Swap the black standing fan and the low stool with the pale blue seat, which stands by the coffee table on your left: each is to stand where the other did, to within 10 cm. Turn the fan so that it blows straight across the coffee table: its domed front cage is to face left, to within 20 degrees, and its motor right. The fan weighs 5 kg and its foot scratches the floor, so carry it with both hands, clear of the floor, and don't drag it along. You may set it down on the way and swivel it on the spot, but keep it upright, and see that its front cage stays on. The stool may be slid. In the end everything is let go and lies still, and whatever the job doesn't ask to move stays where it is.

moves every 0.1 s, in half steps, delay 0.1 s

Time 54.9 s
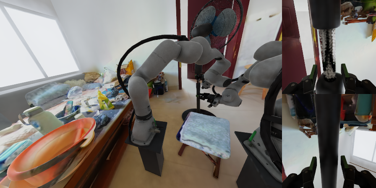C523 R647637487443501582418501443060e686536369 L648577491498503600400500498058e562504387

R483502501497494503525 L485500505500496500527
R486500501497494503515 L484498507500496500518
R486500501497494503505 L485498508500496500509
R486500501497494503500 L485496508
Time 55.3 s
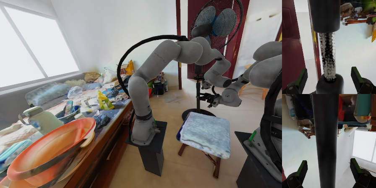C523 R647637487443502582418501443091e685536369 L648578491498503600400500498090e562504387

R485500503499494504500 L486496507
R485500503499494504500 L486496507
R485498503499494504500 L485496505
R487496502499496504500 L486496507
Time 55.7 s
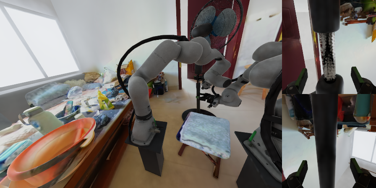C523 R646638487442502582418501442091e685536370 L648578491498503600400500498090e562504387

R490496502499496504500 L486496507
R492496501 L486496507
R492496501 L486496507
R492496501499496504500 L486496507
R492496501499496504500 L488494505
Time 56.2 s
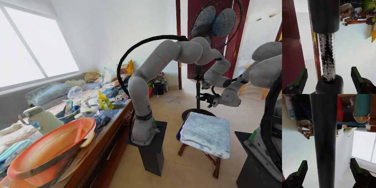C523 R646638487442502581419501442091e685536370 L648579491497504600400500497090e562504387

R492496501499496504500 L489492504
R492494501499496504500 L493490499
R492494501499496504500 L498490496
R492496501 L498490496
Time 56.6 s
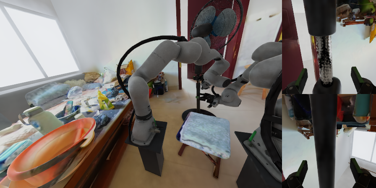C523 R646638487442502581419501442091e684536370 L647579492496504600400500495090e562504389

R493496502 L498490496
R494496500 L500490497
R494494500 L500490497
R494494500 L500490497
R494496500 L498490496
R494496500 L497490497
R494496500 L497492497
R494496500 L497494497
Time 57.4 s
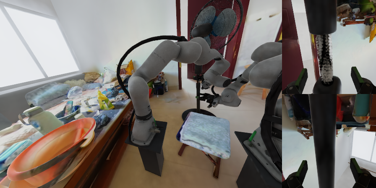C523 R646638487441502581419501441091e684536370 L647579492495504600400500495090e562504389

R494494500 L497494497
R494496500 L497496497
R497496500 L497496497
R497496500 L494498498
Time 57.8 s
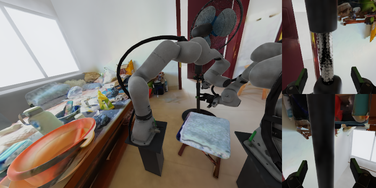C523 R645638487441501581419500441091e684536371 L647578492496503600400500496090e562504389

R500496500 L494500498
R500496500 L494500498
R500496500 L494500498
R500496500 L494500498
R498496499 L494500498
L496500499
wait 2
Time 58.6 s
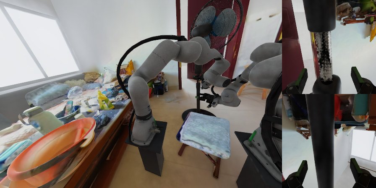C523 R645638487441501580420500441091e683536371 L647578492496503600400499496090e561504388

hold
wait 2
R503496497498506499500 L503502497501506498500
R505498497498510499500 L502500494501512498500
R509498489497524497500 L505502488501528498500
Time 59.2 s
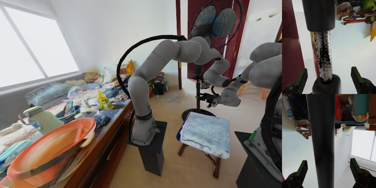C523 R645637487441501581419499441091e683536371 L647577492497502600400499497090e561503388

R514500483495536496500 L506504481497540497500
R513500479494548495500 L503504481496550499500
R511496478494552495500 L493502484494554498500
R508492481494554495500 L491500489494556498500
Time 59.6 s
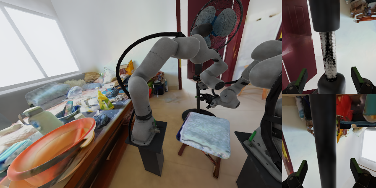C523 R647638487456503590410498456091e684534370 L649578490517500599401498517090e558497388

R505490485491554495500 L490500494493556499500
R502490494491550495500 L492502501493554499500
R500490500491548495500 L496502505493550499500
R500490506493540496500 L499502510494542500500
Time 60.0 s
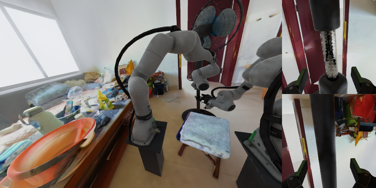C523 R648638487481506598402499481091e687533368 L650577489546500589411498546090e553490389

R503492508496536499500 L502502513494534500500
R505494507497526500500 L501502514494522500500
R505496504498520499500 L502502513494514500500
R504498501498514499460 L501500511494508500460
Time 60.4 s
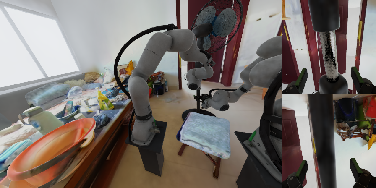C523 R648637488496509600400499496091e686532368 L651578489561501579421499561090e551488391

R503498500500510500460 L499500510494504500460
R502496501500508500460 L498500512497502500460
R500496500500508500470 L497498513497500500463
R500496500500508500480 L495498515497498500473
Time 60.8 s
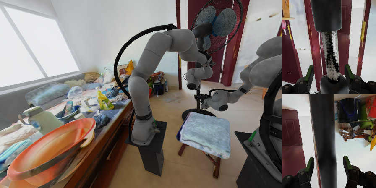C523 R649637488498509600400500498061e686533368 L651578489564501577423499564062e551487391

R500496500500506500490 L495498515497498500482
R500496500499506502500 L498498512497498500492
R500496500499506502500 L505498507
R500496500499506502500 L505498507
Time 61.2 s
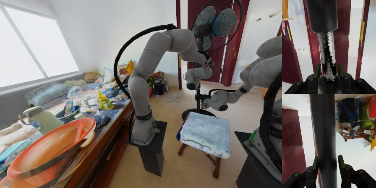C523 R649637488499509600400500499046e686533368 L650578490563502578422499563040e551487391

R500496500499506502500 L505498507
R497496500 L505498507
L505498507
L505498507
R500504497 L505498507
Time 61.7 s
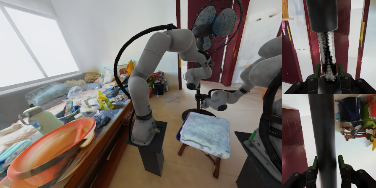C523 R649637488501509600400499501046e687534367 L650578490563502578422499563040e551487391

L505498507
L502500504
hold
L502504501
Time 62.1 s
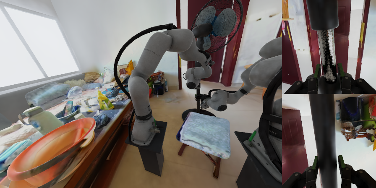C523 R649637488501509600400499502046e688534366 L651577491563503577422500563040e551487391

L502504501
L502504501
L502504501
L502504501
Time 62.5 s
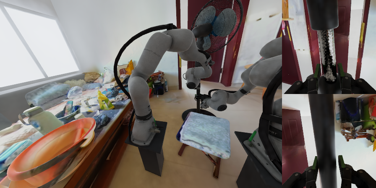C523 R649637488501510600400499501046e688535366 L651577491563503577422500563040e551487391

L502504501
L502504501
L502504501
R506492505503500500460 L500490506501500498500
R511482509506502500460 L499478510504498495500
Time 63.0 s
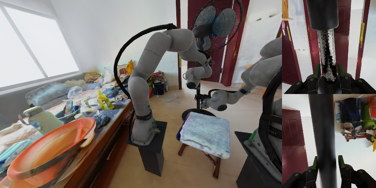C523 R649637488501510600400499501044e688535366 L651577491563503578422500563040e551487391

R515474513507502498460 L498464514505498494500
R515466516510502498463 L497456516506498492500
R518462518510504498463 L494456513506498492460
R523456519513504498463 L494448516508496491460
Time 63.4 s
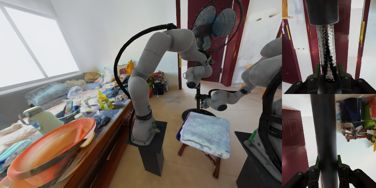C523 R649637488502510599400499502037e689535366 L651575492563502578422500563038e551487391

R529444525515506497490 L493430520512496489462
R536434531518506497490 L494410526515496486464
R544416535521508497490 L492386530517494483464e480474486
R553398540524510497490 L492360538520492480464e476466485
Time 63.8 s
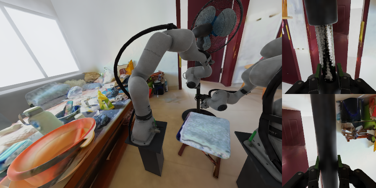C523 R649637488502510599400499502037e689535366 L651575492563502578422500563036e551487391

R553388540524510497490 L492350538520492480490
R553378540524510497490 L492340538520494480490
R553370540524510497490 L492332538520494480490
R553362540524510497490e521454473 L492324538520494480490
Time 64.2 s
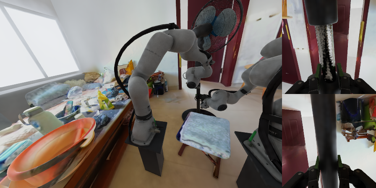C523 R649637488502510599400500502037e689535365 L651575492563501578422500563036e552488389

R553354540527510496490e520448470 L492316538520494480490
R551348539527508496490 L490308536520494480490
R550344537528508498490 L487304536520494480490
R545340536528508498490 L484300534520492480490
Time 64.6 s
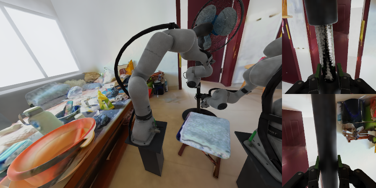C523 R651635489503511599400500503037e690534364 L652574492563501578422500563036e551487389

R537336540528504498490 L476294537518490482490
R530332542528502498490 L469290539518488482490
R514324549525494498490 L451284545518480482490e425418483
R499320557525488498490 L433280551518474482490e419414484
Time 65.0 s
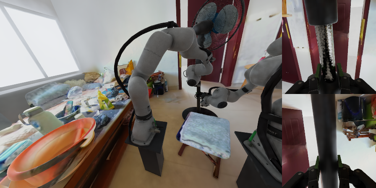C523 R651631489503511599400500503037e691533363 L652569493562501578422500562036e550485388

R475314566525478498490e484408500 L409276557520464480490
R458312574527470499490e477406509 L388274560521458481490
R431310583528460501490 L363274565520448483490
R412310593529452503490 L344276569521442484490
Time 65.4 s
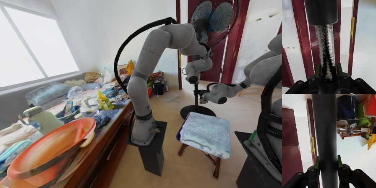C523 R644623493492512599400500492037e690528363 L645562497552501585415500552036e547482386

R396326598527446505490 L328294569523436485490
R385342601526444506490 L319314564523434488490
R380356597525442508490 L317330554525432490490
R378366593523444510490 L319340545525432492490
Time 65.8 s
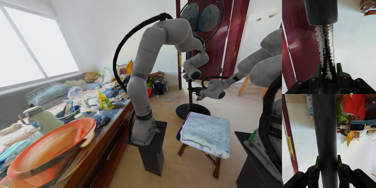C523 R627616500466510594406500466037e684526369 L627556504527502596404501527036e542476385

R378368585521444513490e414464561 L322346532525434495490
R376370581521444515490e411470558 L327350524525434498490
R375370572520444517490 L331352513526434501490
R375368567517444517490 L333352505526434501490
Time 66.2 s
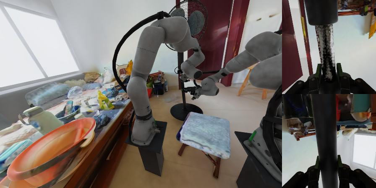C523 R607616504440510580420500440037e674526378 L605556508498502600400501498036e540475385

R386366560518450518490 L346350495524438502490
R394364554517454520490 L357350489523444504490e436452501
R413388549516462521490 L378374483525452505490e451462502
R428414547515466523490 L395400481523458507490
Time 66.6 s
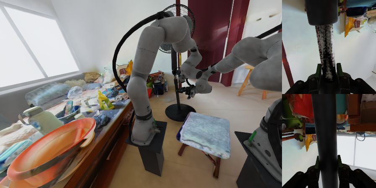C523 R589616505423511562437501422037e663528384 L587556508473501596404501473036e540475385

R451434548515476523490 L418420482522466505490
R473448550513482524490 L437434488522474505490
R492448556513490524490 L458432493523480507490
R506440561515494523490 L471426497526486506490
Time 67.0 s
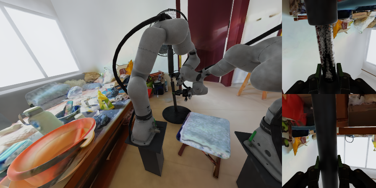C523 R579624503415511552448500415037e656534388 L577564506461502592408500461036e543477386

R515428565515498523490 L480412499526488506490
R518418568513500522490 L485402503526488506490
R518410571513500522490 L485392505526488506490
R515408568513500522490 L481390507523486507490
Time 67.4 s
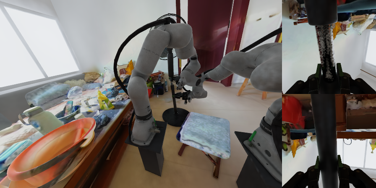C523 R578633502415511551449500414037e654542388 L576573505461501592408500461036e547482387

R514408567513500522490 L479390506523486507490
R511410564512498523490 L475392505523486507490
R507418559510498519490 L476400500520486507490
R507426551508496518490e472502508 L479410497519488506490
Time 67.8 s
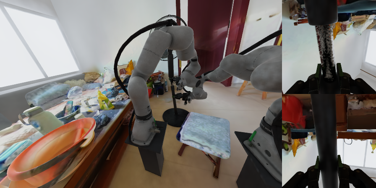C523 R579635503415508552448500414037e653546388 L576575506461500592408500461036e549484388

R505438541507496514490e472496508 L484424494516490506490
R504450529505494510490 L487440491512492505490
R495484506500492503540 L493478489503496503540
R487516484495488496540 L500518487494498500540
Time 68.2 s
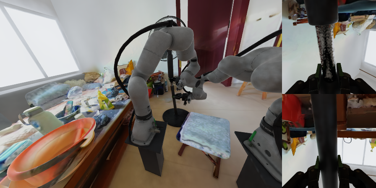C523 R578635504414506551449501414037e651547389 L576575507460500592408501460036e550485388

R487516484495490496540 L500516487494498500540
R485514484495490496540 L496514489494498500540
R481504489496490499535 L490508497497496500537
R479500490496490499525 L486506501497496500528
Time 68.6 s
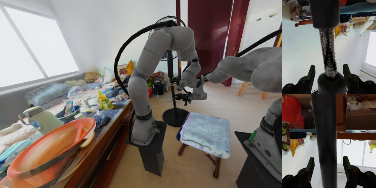C523 R579637503414508550450501413070e650547389 L578577505461501592408501461067e550485388

R481498492496490499515 L485504503497496500518
R482498493496490499505 L486504501497496500509
R482498493496490499500 L486504501
R482498493496490499500 L486504501
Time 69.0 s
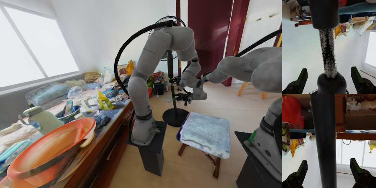C523 R579637503414508550450501413091e650547389 L578577505461502592408501461090e550485388

R482496493496490499500 L486504501
R482496493496492499500 L486504501
R484496494497492500500 L489502501
R488494495497492500500 L492498501
R491494498497494500500 L496494499
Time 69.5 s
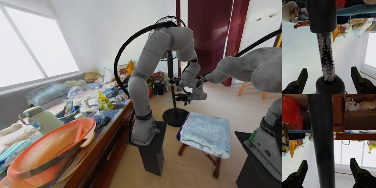C523 R578638503413508549451501413091e649547389 L576578506460503592408500460090e549485389

R491494498497494500500 L498492496
R490494497497494500500 L500490494
R490494497497494500500 L500490494
R490494497497494500500 L498492496
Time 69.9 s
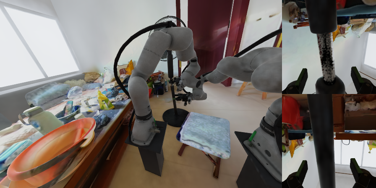C523 R578638503413508549451500413091e649547389 L577578506460503592408501460090e549485390

R490494497497494500500 L495494496
R490494497497494500500 L494494498
R491494498498494499500 L494494498
R494496498 L494494498
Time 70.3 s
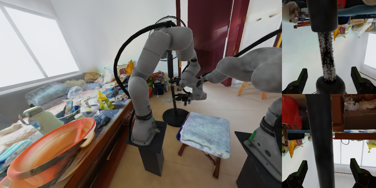C523 R577637502413508548452500412091e649547389 L577578505460503592408501460090e549485390

R498496499 L494494498
L494496498
L497498497
L497500497
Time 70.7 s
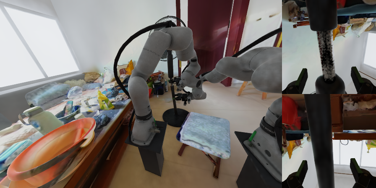C523 R577637502412509547453500412091e648547389 L576578505459503591409501459090e549484390

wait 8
R501500498498506499500 L501498498500508500500
R504500498498512499500 L505498497500514500500
R511500496498528499500 L508498494500530500500
R518498497500542497500 L512502489500544497500
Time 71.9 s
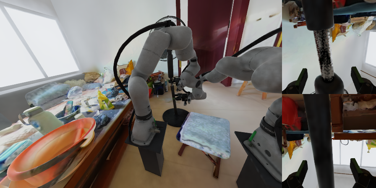C523 R577637502413509548452499413091e649546389 L576577505462502592408499462090e548483390

R519494493500552497500 L510506485498556496500
R518490489500556497500 L503506484497562495500
R512488489498558496500e550472485 L499506489495564496500
R506488492498558496500e539480488 L495506493494564495500
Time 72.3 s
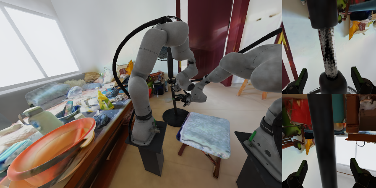C523 R579638504428510569431499428091e653543389 L579577505488499599401498488090e543478389

R500490497497554495500 L496506502493560496500
R495492503495552493500 L498506506493556496500
R495492506495544496500 L498508509491546498500
R499492510497538497500 L499508510491538498500
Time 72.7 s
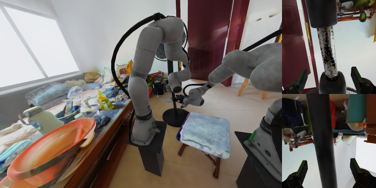C523 R579638504450512586414499450091e655541388 L579576505520499598402498520090e537473390

R502492510498528499500e496498502 L499508510491526498500
R505496510498520499500e493498502 L499508510493518496500
R502498507498514499460 L498506509494510498460
R499498504500508497460 L496506507494506498460
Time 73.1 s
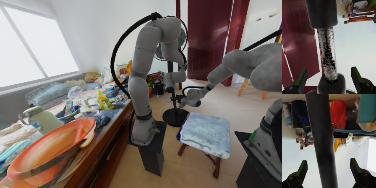C523 R580637505461513591408498461089e654541388 L580577506533501594406499533089e535472391

R496498502500506497460 L495506509496504499460
R494498500500504497470 L494506508496502499463
R494500500500502497480 L492504509496502499473
R494500500500502497491 L491504511496500499482
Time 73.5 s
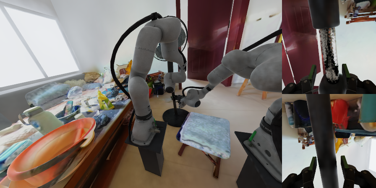C523 R580637506463512592407498463051e654541388 L580577506535501594406499535052e535472392

R494498500 L491504511496500499492
R494498500 L499504507
R494498500 L499504507
R494498500 L499504507
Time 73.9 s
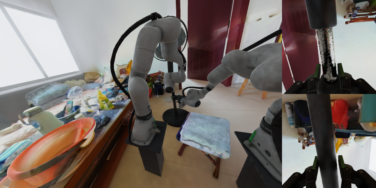C523 R580637506463512592407498463046e654541388 L579577506535501594406499535040e535472392

R494498500 L499504507
R494498500 L499504507
R494498500 L500502506
R494498500 L503500503
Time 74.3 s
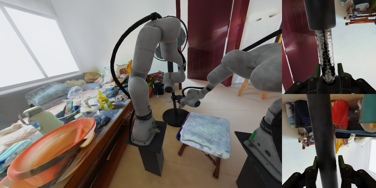C523 R580637506464513592407499464046e654541388 L579577507535502594406500535040e534472392

R497496500 L504500501
L504500501
L504500501
L504500501
L504500501
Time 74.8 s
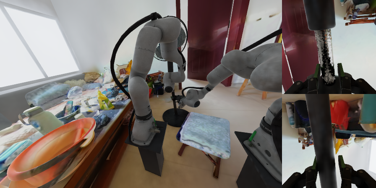C523 R579637506464513592407500464046e653541388 L579577507535502594406500535040e534472392

hold
hold
hold
hold
